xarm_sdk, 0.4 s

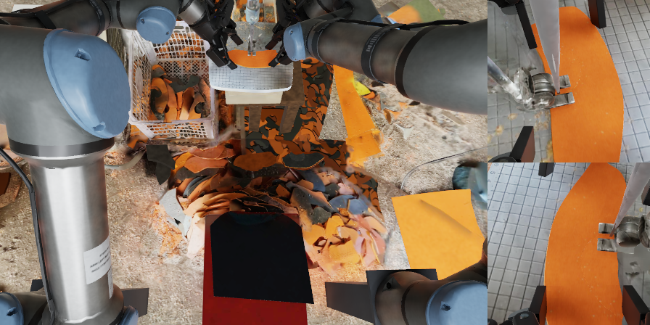R 684 -112 13, -6 55 -83, 99 11 0, 57. L 685 -15 13, -14 -60 -79, -98 21 1, 84. Camera 74 -9 758, 35 -2 -94, -2 -100 1
right.set_servo_cartesian([684.0, -112.2, 13.0, -180.0, -33.7, 96.1])
right.set_gripper_position(552)
left.set_servo_cartesian([684.5, -14.7, 12.8, 179.5, -37.9, -101.8])
left.set_gripper_position(816)

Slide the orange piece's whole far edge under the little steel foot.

right.set_servo_cartesian([686.5, -106.5, 12.6, -180.1, -33.7, 96.2])
right.set_gripper_position(453)
left.set_servo_cartesian([684.8, -14.7, 13.1, 179.6, -37.9, -101.8])
left.set_gripper_position(815)
